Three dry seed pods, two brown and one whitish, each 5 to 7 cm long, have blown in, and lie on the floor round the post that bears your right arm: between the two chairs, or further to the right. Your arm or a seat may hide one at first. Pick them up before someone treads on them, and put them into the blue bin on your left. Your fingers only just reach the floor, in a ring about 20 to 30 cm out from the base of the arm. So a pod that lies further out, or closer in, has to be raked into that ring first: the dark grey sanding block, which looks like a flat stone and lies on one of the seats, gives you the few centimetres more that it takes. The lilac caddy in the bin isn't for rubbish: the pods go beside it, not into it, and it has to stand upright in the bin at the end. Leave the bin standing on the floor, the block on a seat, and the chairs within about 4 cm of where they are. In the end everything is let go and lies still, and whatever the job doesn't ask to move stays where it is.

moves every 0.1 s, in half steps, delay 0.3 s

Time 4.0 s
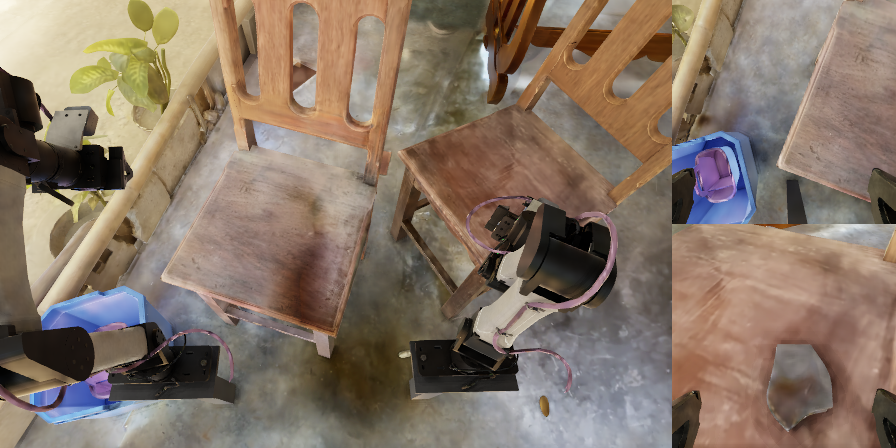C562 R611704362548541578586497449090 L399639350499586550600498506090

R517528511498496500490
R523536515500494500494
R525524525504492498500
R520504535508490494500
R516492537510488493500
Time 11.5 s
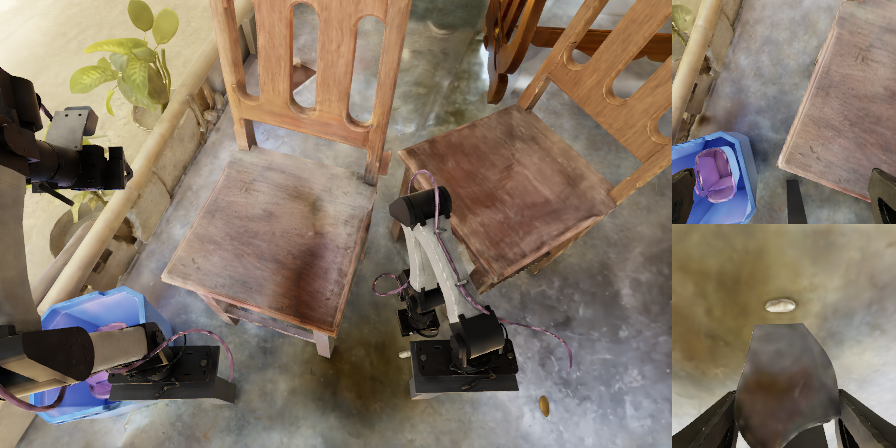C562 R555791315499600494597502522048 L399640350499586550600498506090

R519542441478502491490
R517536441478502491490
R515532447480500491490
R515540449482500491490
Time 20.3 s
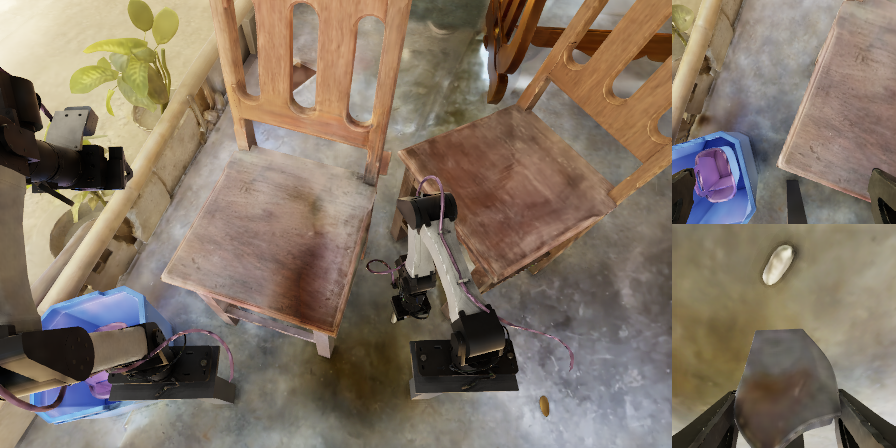C562 R554803330497600492595505530048 L399640350499586550600498506090

R488488543516500505490
R490488537514500503490
R493492526510500503490
R497496512
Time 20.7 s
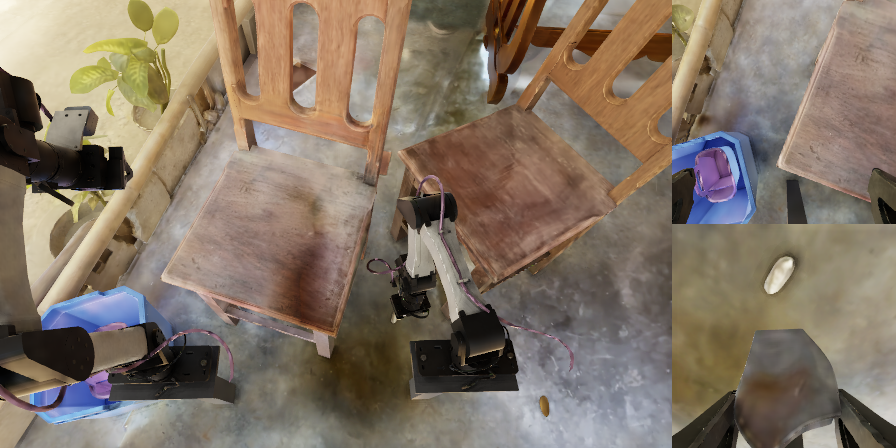C562 R553803333496600496595505531048 L399640350499586550600498506090

hold
R500500494
R500500496
hold
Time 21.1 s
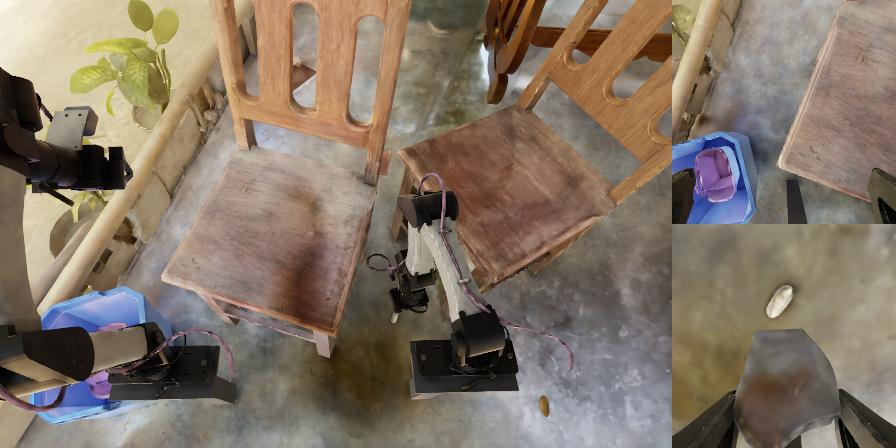C562 R552802337494600501595505531048 L399640350499586550600498506090

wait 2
R504484496
R506468494500502500490
R513440491500506500490
R518422495504508500490
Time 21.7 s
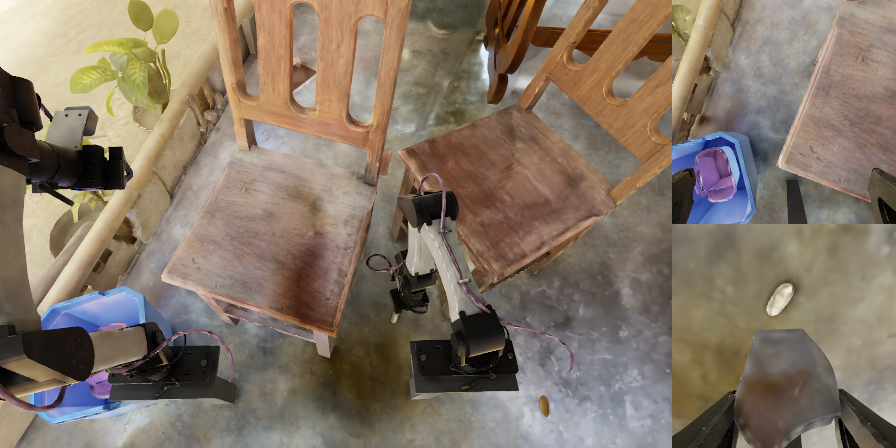C562 R552802337494600501595505531048 L399640350499586550600498506090

R522398495506512500490
R526384493506512500490
R527372491506514500490
R527368487506514500490
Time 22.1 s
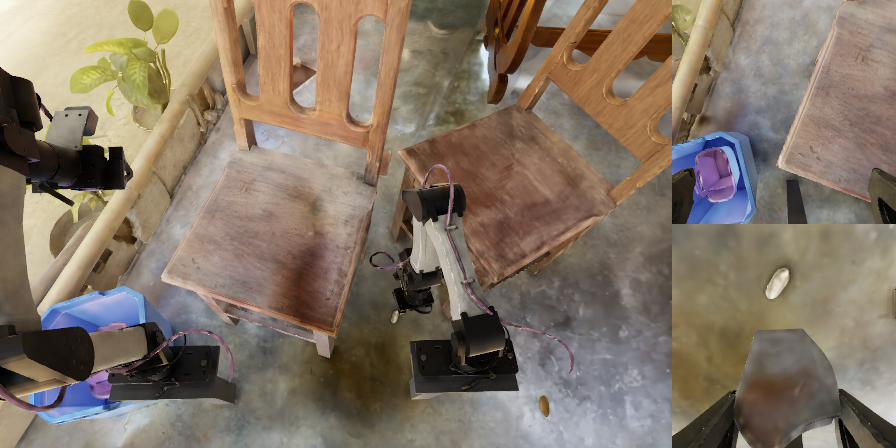C562 R554792334494600500596505529048 L399640350499586550600498506090

R527368480504514500490
R528368472500514500490
R528370466498514500490
R526370461496514500490
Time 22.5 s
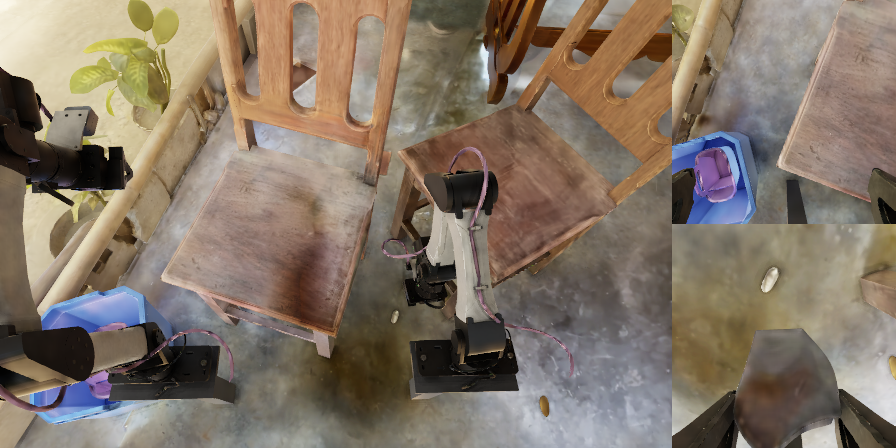C562 R558769334494600506597505522048 L399640350499586550600498506090

R525370451492514500490
R525372441486514499490
R526372435484516499490
R526376425478518501490
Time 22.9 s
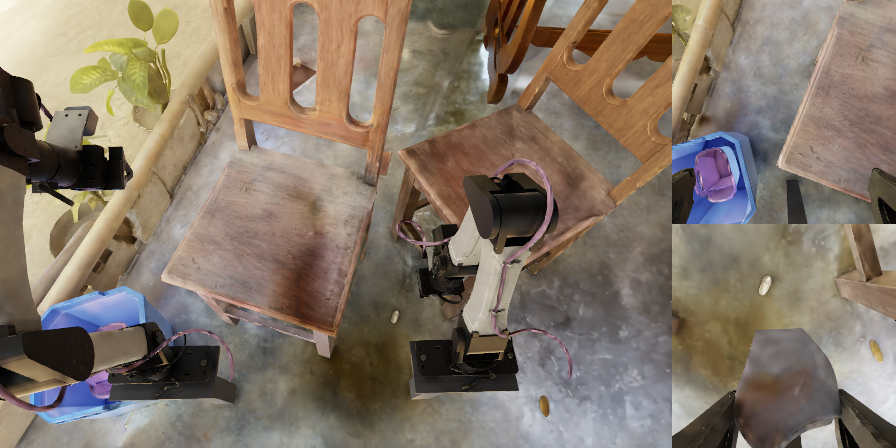C562 R562745333494599514599504515048 L399640350499586550600498506090

R532378424476524501490
R538374430478528503490
R548386435480538503490
R552400439482542503490
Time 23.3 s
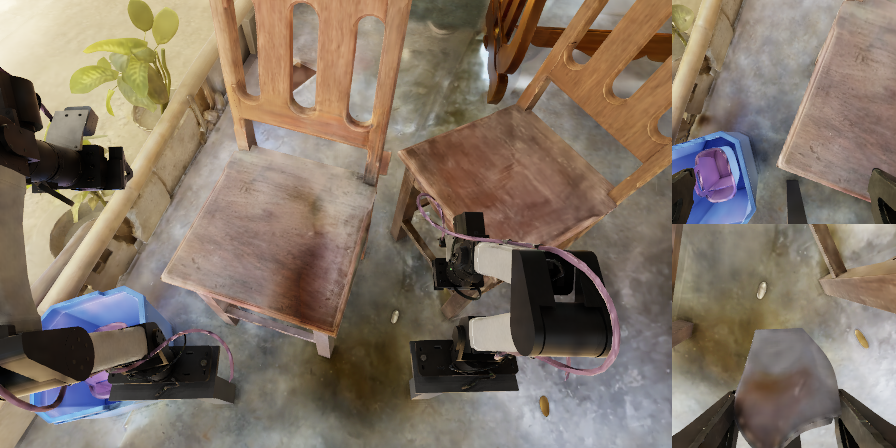C562 R566723330495598519600504506048 L399640350499586550600498506090

R555428443482546505490
R557446453486548505490
R560468461490548503490
R562480471494548502490
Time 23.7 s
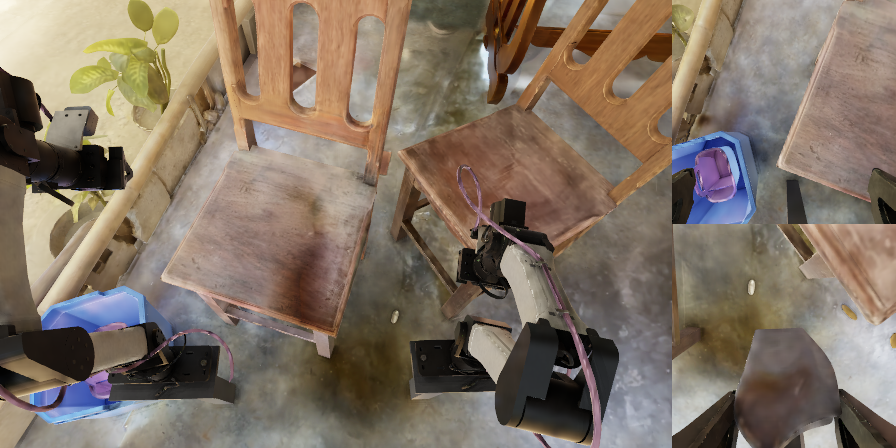C562 R575704324499598518599504484048 L399640350499586550600498506090

R565492476498548500490
R571500480500548500490
R575510480502548498490
R579518480502548496490
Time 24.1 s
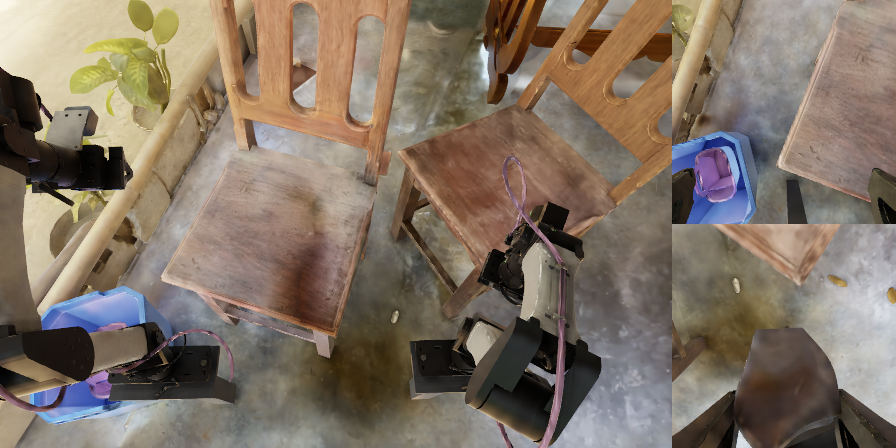C562 R585700318501599514590505457048 L399640350499586550600498506090

R579528480504546494490
R577540478504544494490
R574550474504540494490
R574554474504538492490
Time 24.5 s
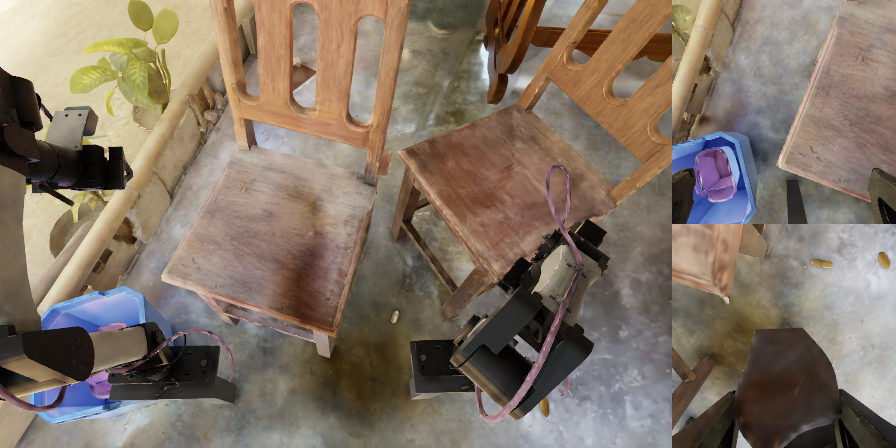C562 R595703313504599511574505433048 L399640350499586550600498506090

R571558476505534490490
R571560478505530490490
R571564480505528490490
R571566480505526488490
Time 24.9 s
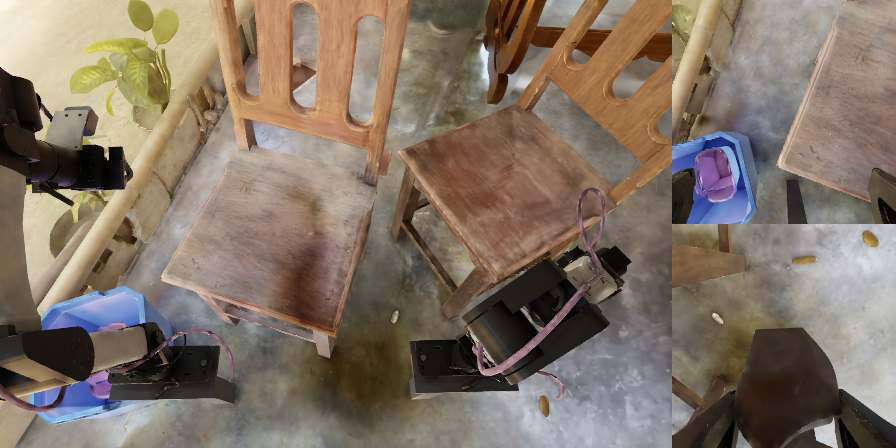C562 R606712307506599510554505416048 L399640350499586550600498506090

R571568480505524486490
R569568480505522486490
R569570482503520486490
R569572484503518486490
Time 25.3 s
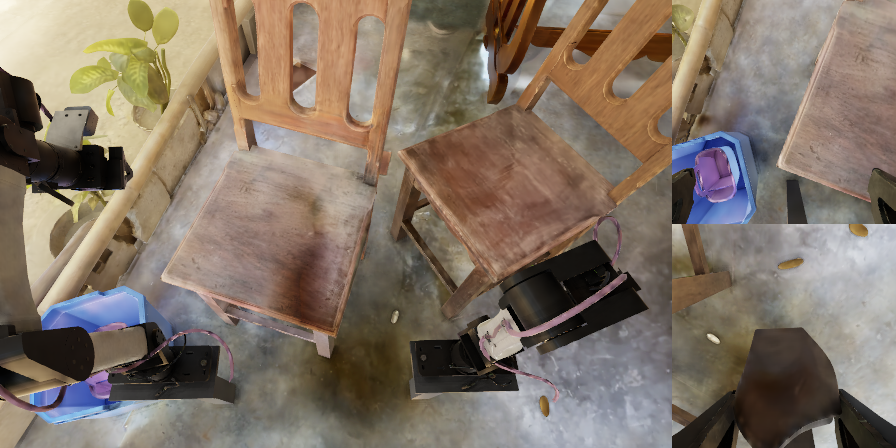C562 R612722303507599509543505410048 L399640350499586550600498506090

R567574484503516486490
R567574482503516486490
R571574482503516484490
R577572482503516482490
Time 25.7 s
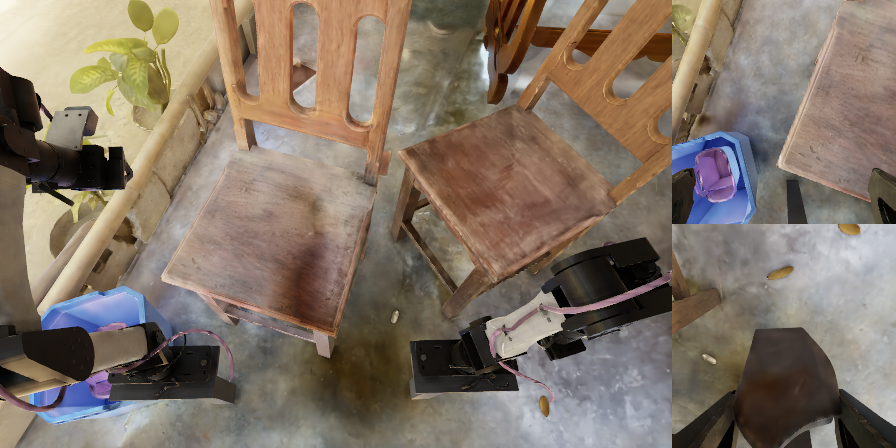C562 R618734299509599508533505406048 L399640350499586550600498506090

R579574482503514482490
R575574480501514482490
R571576478501514484490
R565576476501514486490
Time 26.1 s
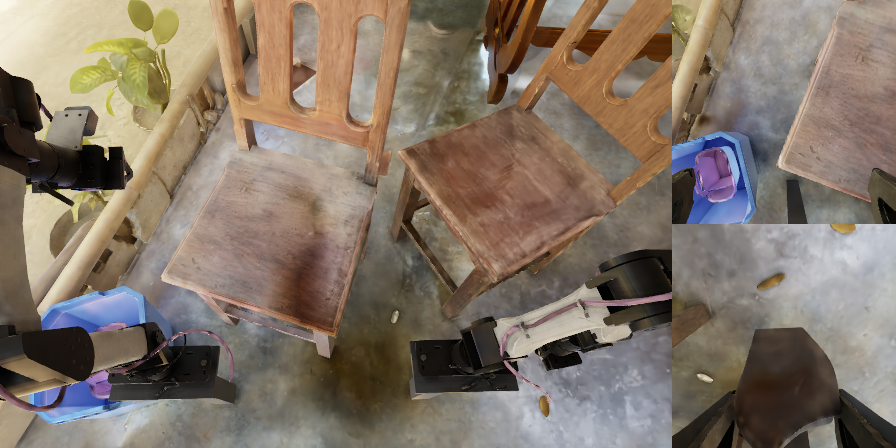C562 R624747296510599508525505403048 L399640350499586550600498506090

R562578471501516488490
R558578469501516488490
R552580467501516490490
R546580467500514492490
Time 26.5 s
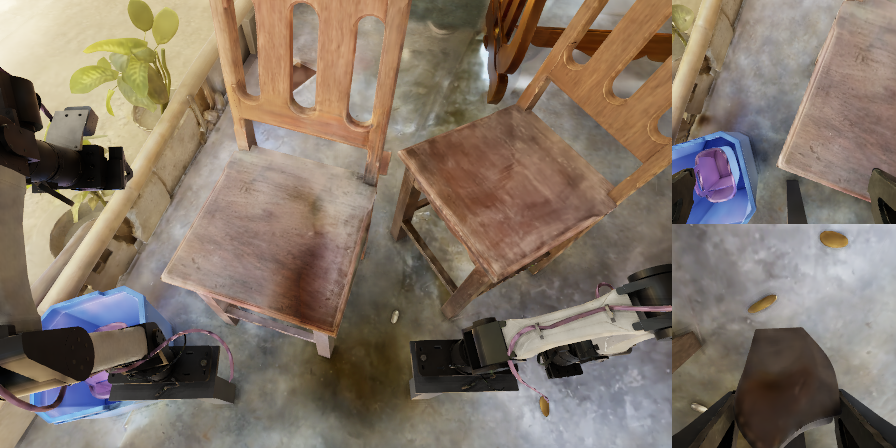C562 R631759293514599507518505402048 L399640350499586550600498506090

R542582464500514492490
R540582464500514492490
R536584464498514494490
R532584464498514494490
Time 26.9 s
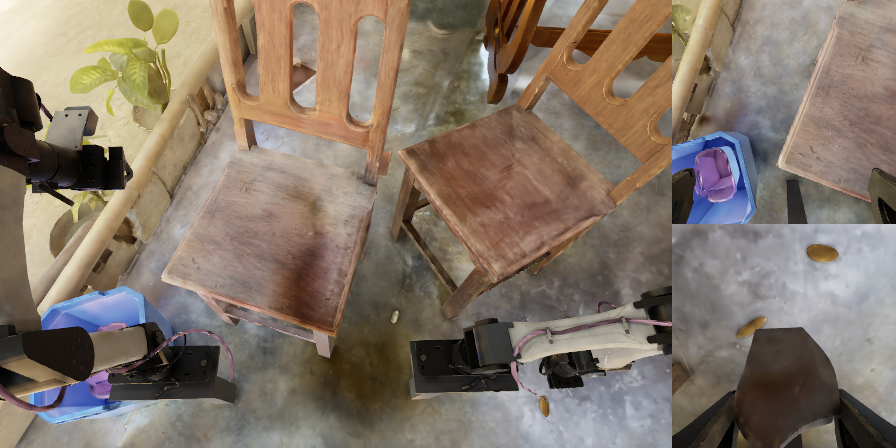C562 R639773287518598506510504401048 L399640350499586550600498506090

R521558475500510496490
R516554473500510496490
R513552475500510498490
R515558475500510498490
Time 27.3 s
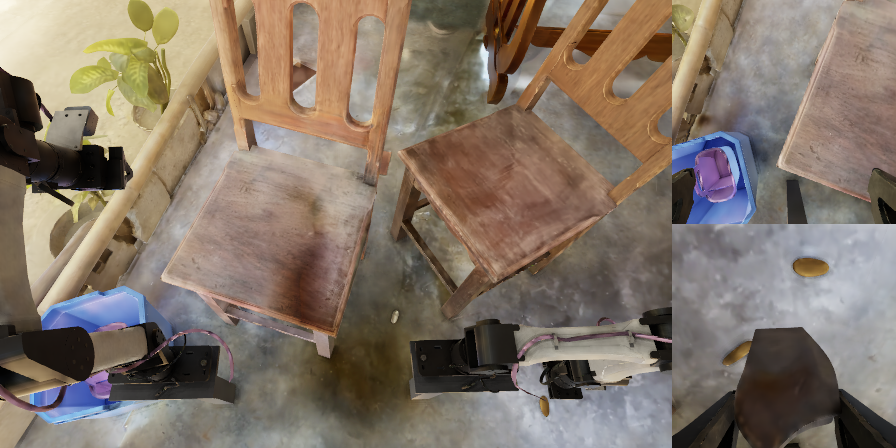C562 R644783283521598505505504400048 L399640350499586550600498506090

R503546482500508500490
R499540484500506500490
R497536486500506500490
R501538484500506500490
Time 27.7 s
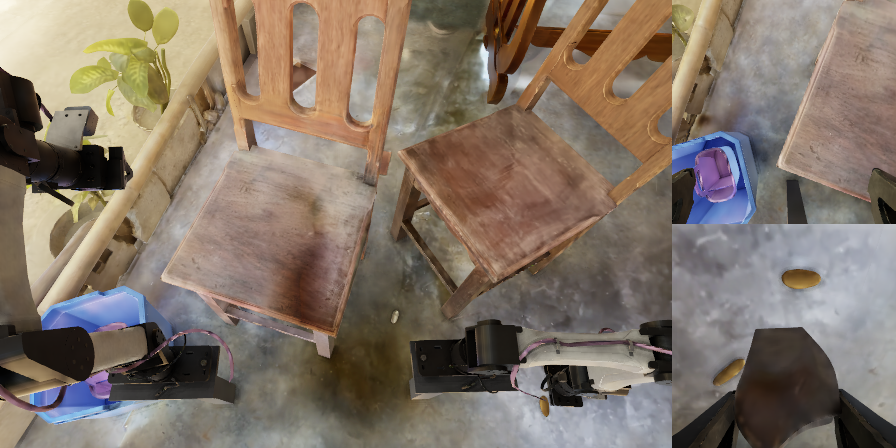C562 R648790279522597504500504400048 L399640350499586550600498506090

R499536486500506500490
R497534488
R495532488500506502490
R493534488
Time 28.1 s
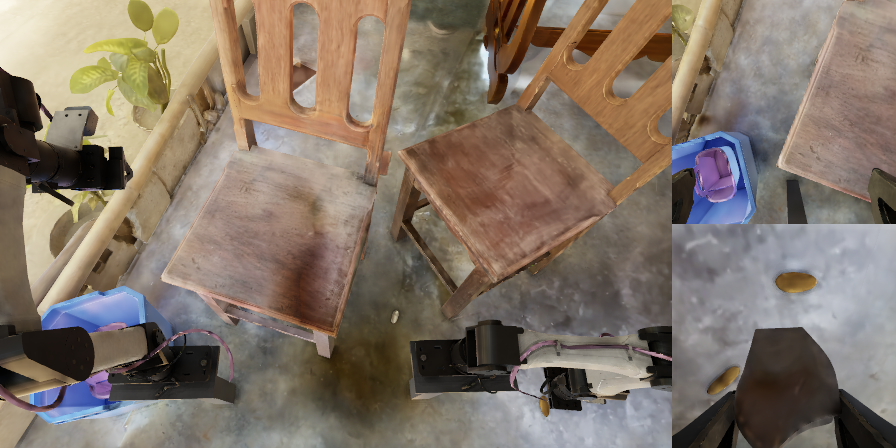C562 R650793277523597503498504400048 L399640350499586550600498506090

R493534488
R488530491
R484524495
R482520497
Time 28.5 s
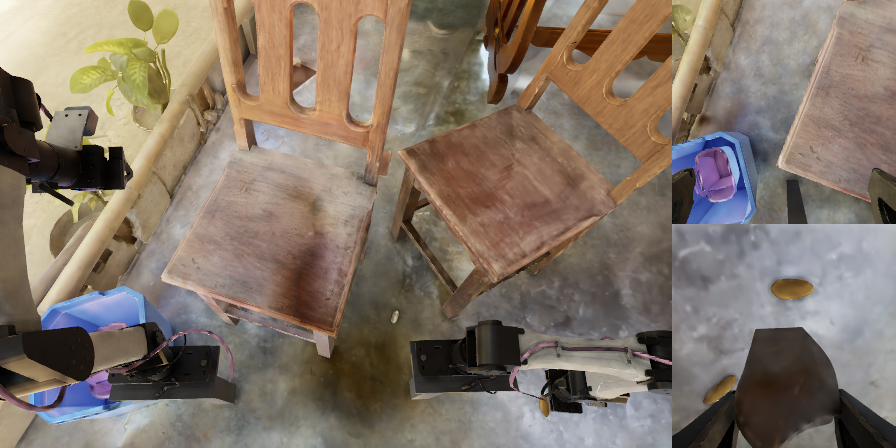C562 R651795276524597503497504400048 L399640350499586550600498506090

R482520497
R484520497
R484520497
R484516497
R490510497
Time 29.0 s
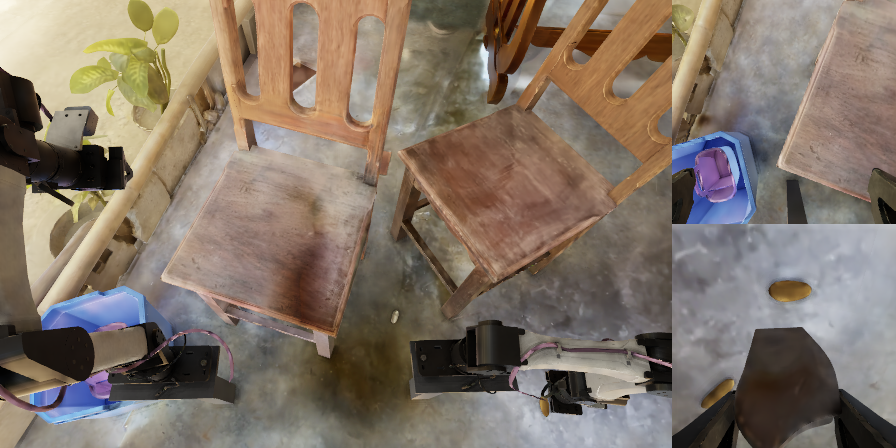C562 R651797275524597503496504400048 L399640350499586550600498506090

hold
hold
R504500500
hold
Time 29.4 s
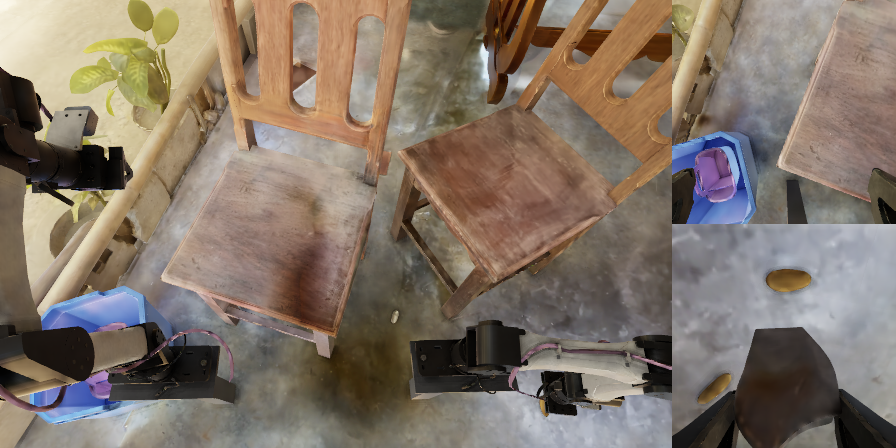C562 R649799275522598503496504400048 L399640350499586550600498506090

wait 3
R502514498498502498490
R504528498
R504548496
R504560494
R504564494500504498490
R504556492
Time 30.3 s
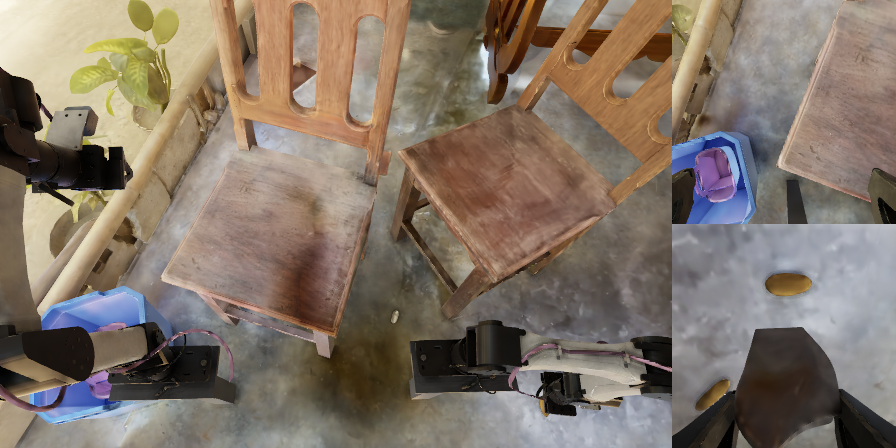C562 R650802275523597503496504400048 L399640350499586550600498506090

R502546494
R504526494
R504520494
R504518494
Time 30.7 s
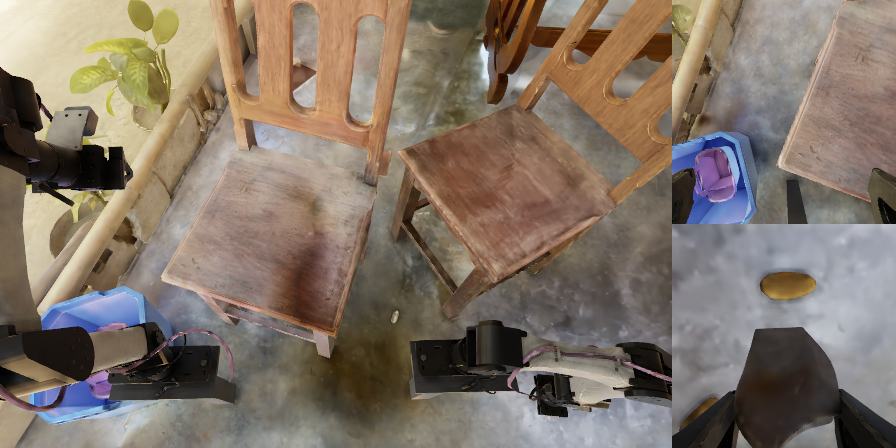C562 R650812275523597503495504400048 L399640350499586550600498506090

R502520496
R496520498
R492520498500502502490
R492518498
